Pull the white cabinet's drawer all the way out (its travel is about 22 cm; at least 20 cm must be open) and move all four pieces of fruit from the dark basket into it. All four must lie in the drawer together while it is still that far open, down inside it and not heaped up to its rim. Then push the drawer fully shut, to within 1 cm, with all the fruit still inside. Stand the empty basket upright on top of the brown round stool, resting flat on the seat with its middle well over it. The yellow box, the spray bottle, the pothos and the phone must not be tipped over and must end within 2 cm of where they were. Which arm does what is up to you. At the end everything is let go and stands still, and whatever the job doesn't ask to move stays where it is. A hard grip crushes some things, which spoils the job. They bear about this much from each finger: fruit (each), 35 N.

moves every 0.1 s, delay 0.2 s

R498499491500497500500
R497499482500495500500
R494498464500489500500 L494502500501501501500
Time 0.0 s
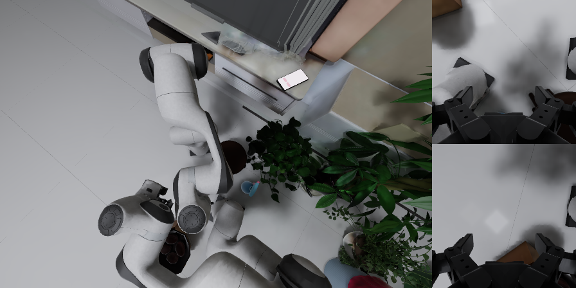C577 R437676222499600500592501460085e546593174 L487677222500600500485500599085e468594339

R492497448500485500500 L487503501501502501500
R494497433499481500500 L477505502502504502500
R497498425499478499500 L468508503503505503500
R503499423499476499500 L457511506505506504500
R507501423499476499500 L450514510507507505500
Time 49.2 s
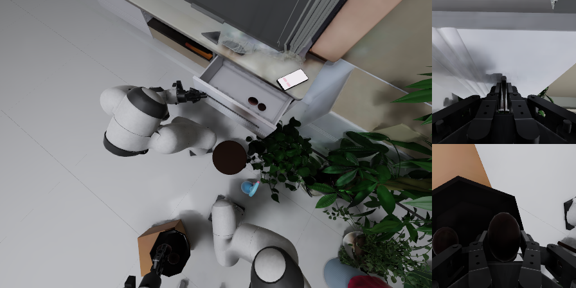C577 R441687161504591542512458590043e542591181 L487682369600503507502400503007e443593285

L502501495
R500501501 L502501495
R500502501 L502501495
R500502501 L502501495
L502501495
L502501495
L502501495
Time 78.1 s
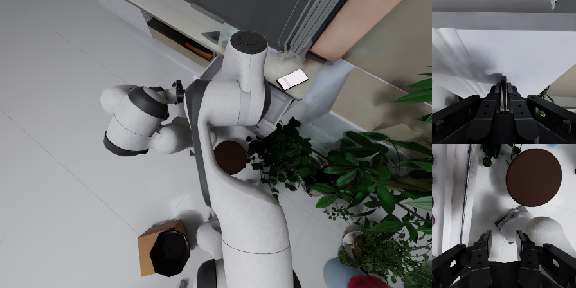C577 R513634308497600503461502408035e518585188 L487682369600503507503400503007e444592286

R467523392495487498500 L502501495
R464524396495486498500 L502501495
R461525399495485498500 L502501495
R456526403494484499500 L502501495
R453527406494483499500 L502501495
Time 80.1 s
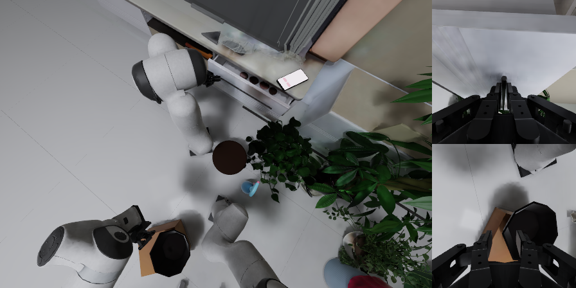C577 R429666189524594476568467434035e526589166 L510682401600503506502400505007e470588325

R466545444496476491500 L528501533
R482542462498483493500 L526501530
R494538479500489494500 L525501529
R502526495502495496500 L521501524
R504515505503498497500 L518501519
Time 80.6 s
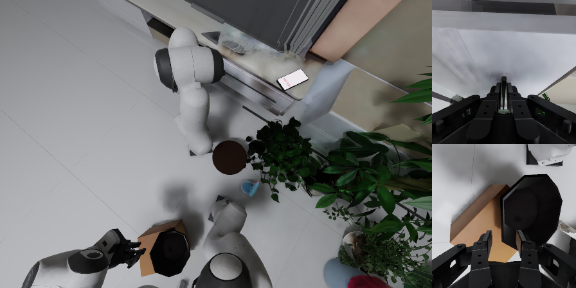C577 R416681166537590478581457460035e507586178 L517682411600502505502400505007e482591334

R505507508504499498500 L515501515
R506504509505499499500 L513501512
R506503509505499499500 L513501512
R506504509505499499500 L513501512
R505503507504499499500 L512501511
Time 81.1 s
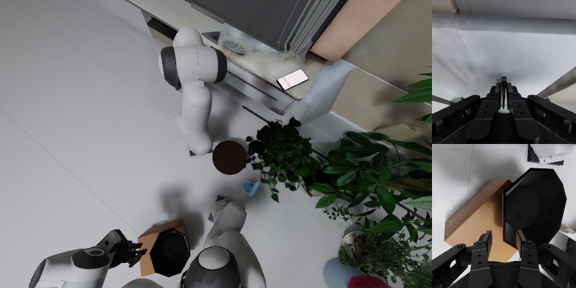C577 R415685164539589477581455463035e502586181 L519682413600502505502400505007e485593336

R505503504503500499500 L511501509
R505502502 L511501509
R504502501 L511501509
R503501501 L511501509
L511501509
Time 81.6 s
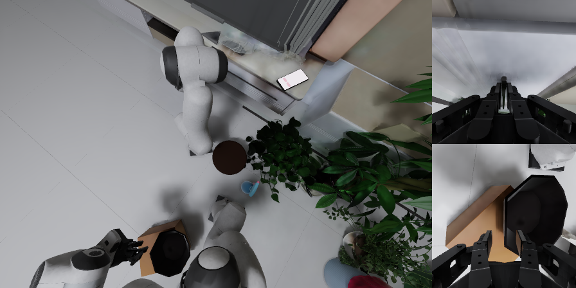C577 R416686166540590481582456463035e502586181 L519682414600502505502400504007e486593337

L511501509
L511501509
L511501509
L511501509
L511501509
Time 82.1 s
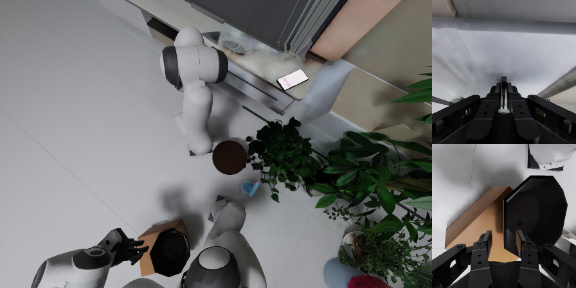C577 R416686166540590481581455462035e503586181 L519682414600502505502400504007e486593337

L511501509
L511501509
L511501509
R504508497500500500492 L507501504502499500516
R508517495500500500492 L504501499502499500516
R513529492500500500494 L504501499502499500516
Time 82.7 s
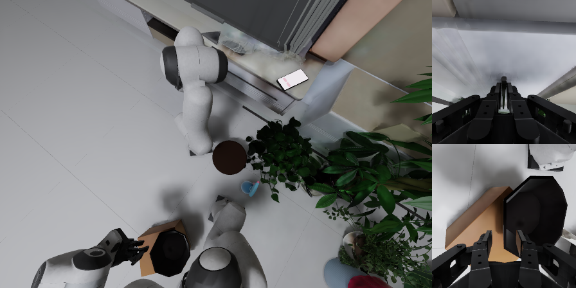C577 R417686166540590481581456462034e503586180 L519682414600502505502400504008e486593337

R500500500 L500500500500500500507
R500500500 L500500500
R495493501 L499499501
R497495500 L498499501
R498497499 L498499501
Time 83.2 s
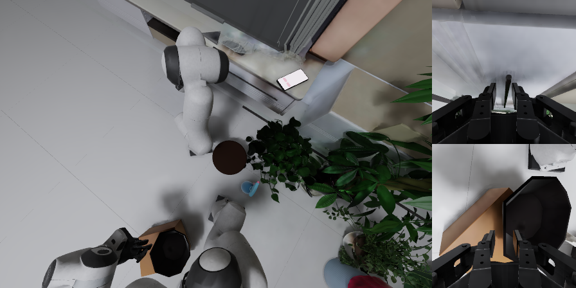C577 R419690166541590482581456461027e503586180 L520683413600503504502400505023e487594338

R498497499 L498499501
R498497499 L498499501
R501504496 L491498501
R504510493 L483498501
R508520491498500499500 L471497501
R511529488 L460496500502498500500
R513533487 L452495501503498500500
R513534486497500500500 L449494501504498501500
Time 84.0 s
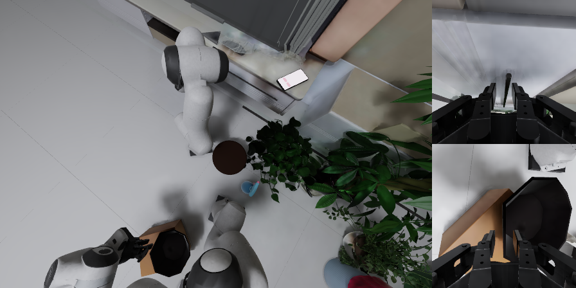C577 R420692166541590483581456461027e504586180 L518683413600502504502400506023e486594338

R511531486497501500500 L455495501504499501500
R509528487497501501500 L461497501504499501500
R506520489497500501500 L473498501504500501540
R503513491 L482500501504500502540
R500508492497500501473 L488500501504501502540
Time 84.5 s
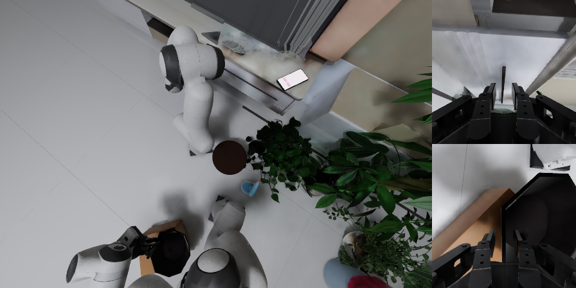C577 R425702164541589483581455461027e503586180 L505681413600501506501400506025e484595341

R499506492497500501473 L490499500504501502540
R498506492497500501477 L491499500504500501540
R499505493497500500486 L491499500504500501533
R499504494498500500493 L491499500503500501525
R499504494498500500493 L492499500502500501516
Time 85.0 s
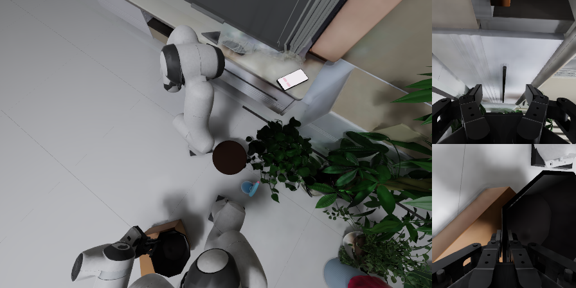C577 R426704163541590482581456461007e503586180 L503682413600502506501400505064e484596342

R499504494498500500493 L495499500501500500508
R499504494
R499498495
R500491497
R500481498
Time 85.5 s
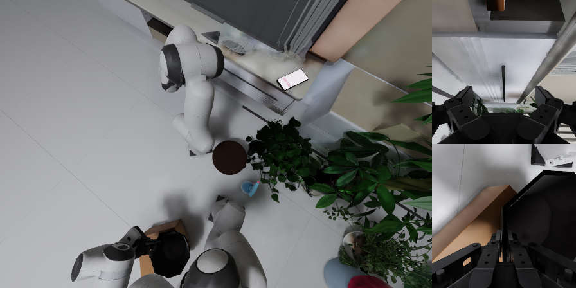C577 R425704162541590481581455461007e503586180 L500681413600502506502400502085e484596343

R500471500
R500465502
R501462503
R502467505
R504474506
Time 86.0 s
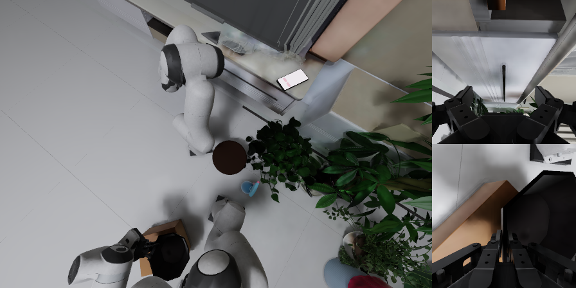C577 R425701160540589480581455461007e504586179 L501681413600502506502400502085e484596343

R504480506
R505483506
R505484506
R505484506
R504486506
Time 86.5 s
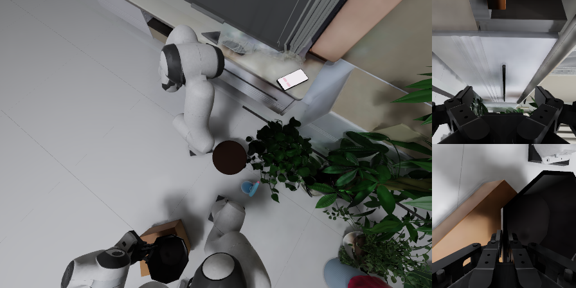C577 R424697160539590481581456461007e507586178 L501682413600502506502400502085e484596343

R503489504
R502494502
hold
R501502499
R500503499
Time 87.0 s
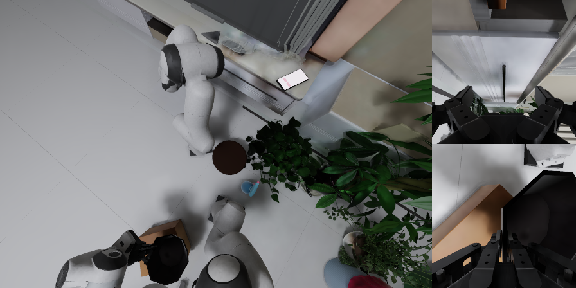C577 R425693161540589480581455462007e508586177 L501682413600502505502400502085e484596343

R500503499
R500503499
R500503499
R500503499
R500503500
R500502500
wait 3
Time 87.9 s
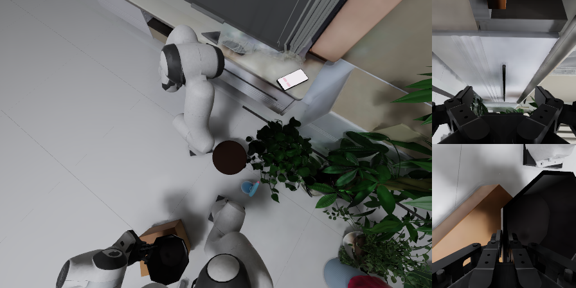C577 R425693161541589480580454462007e508586177 L501682413600502505502400502085e484596343

hold
R502501506500502501493
R506501513500505501493
R511501524500510501493
R516500534500515501493
R522499546500521501493
R527498553501525502493
R533497562501530502493
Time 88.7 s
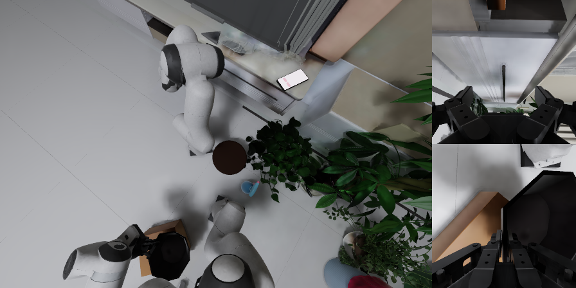C577 R428694167541588477576453456007e510586177 L501681413600502506502400502085e484596343

R537496567501534502493
R540495570501538502493
R542494570501541501493
R543493569501542501493
R543493568501543500493
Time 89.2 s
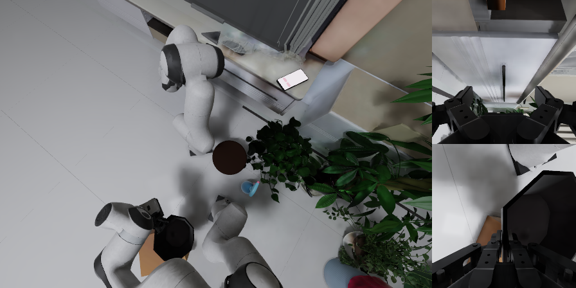C577 R438695192529589464555454431007e519587173 L501681413600502506502400502085e484596343

R545492567501543500493
R547492568502543499493
R551492567502542498493
R554492566502541498493
R558492561502540497493
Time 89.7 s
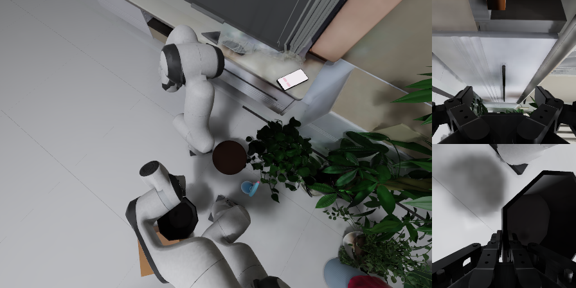C577 R453693219505589454514454412007e524588168 L501681413600502506502400502085e484596343

R562492558501539497493
R566492552501536497493
R569492548501534498493
R570492542501530497493
R569491539501527497493
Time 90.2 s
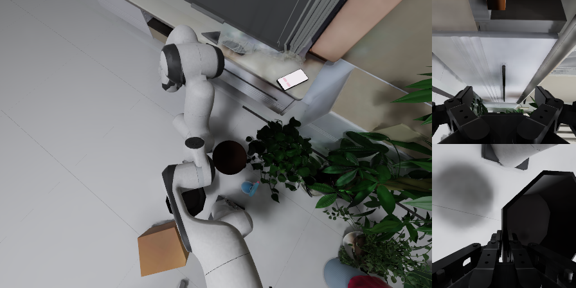C577 R474691241484589456471454416007e523589165 L501681413600502506502400502085e484596343

R566491535501523497493
R564492532501521497493
R560494531500518497493
R558496530499516497493
R555497531498515497493
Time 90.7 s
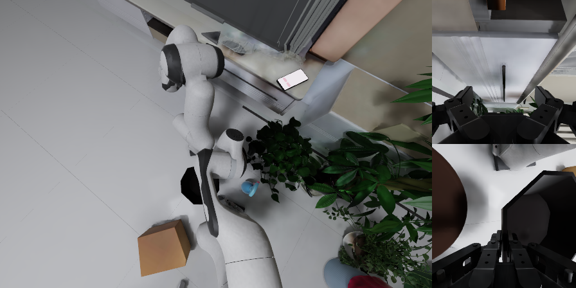C577 R498688254472589465447455428007e522589165 L501681413600502506502400502085e484596343

R553498531498513497493
R550499531498512497493
R548500531499511497493
R545500530499510497493
R543501530499509498493
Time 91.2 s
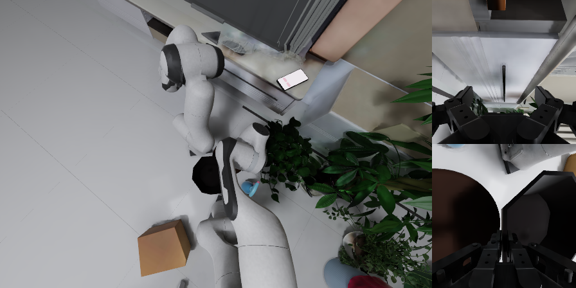C577 R516687264466589470435455439007e521587172 L501681413600502506502400502085e484596343

R541501528499508498493
R539502528500507498493
R536502527500506498493
R534502527500506499493
R531502526500506499493
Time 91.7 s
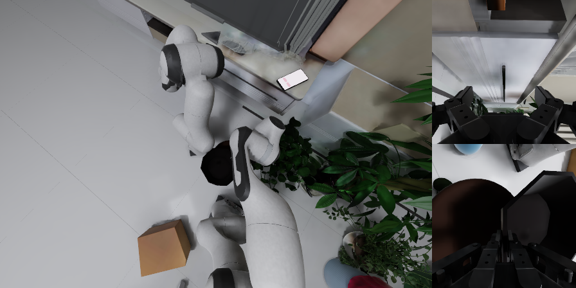C577 R528687272464589473428455447007e522586182 L501681413600502506502400502085e484596343

R529502525500506500493
R526502524501506500493
R525502523501506501493
R523504522501506501493
R521506521501506501493
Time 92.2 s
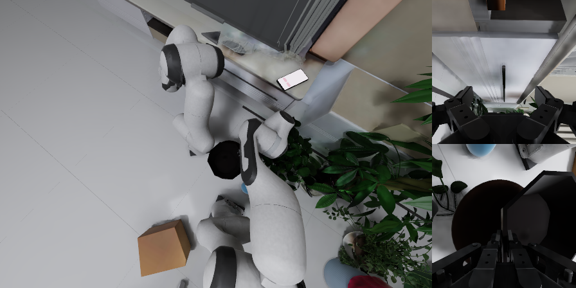C577 R538688279464590475424456452007e522585191 L501681413600502506502400502085e484596343

R517511517501504500493
R512515513501503500493
R508517509
R506517507
R505512505
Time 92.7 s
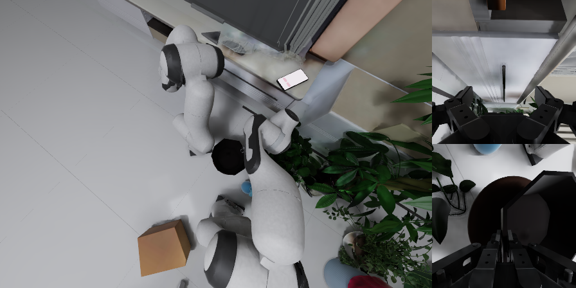C577 R543692284463590476422456456007e522586198 L501681413600502506502400502085e484596343

R504507504
R503503503
R503501503
R503501503
R503501502
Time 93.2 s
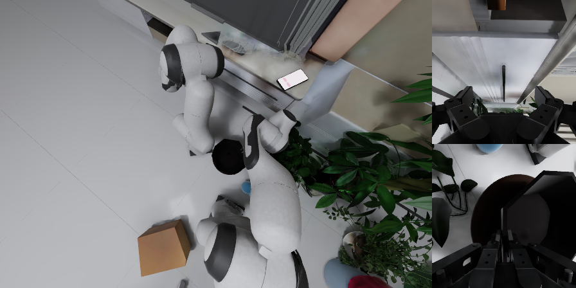C577 R543695284463590476422456456007e522586201 L501681413600502506502400502085e484596343

R502501501
hold
hold
hold
hold
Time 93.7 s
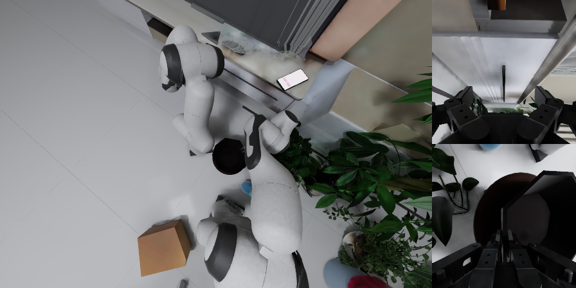C577 R544695285462590478421456457007e522586201 L501681413600502506502400502085e484596343

R499501500500500500523
R499502500500500500523
R503493502500500500522
R507485503500500500513
R512472506
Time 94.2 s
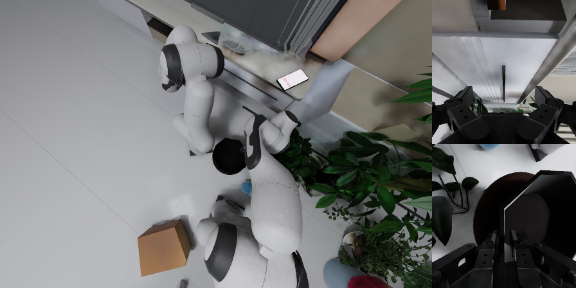C577 R544695285462590478421456457022e522586201 L501681413600502506502400502085e484596343

R516460507
R517450507
R518445507
R516452504498499499540
R514460502497499499540
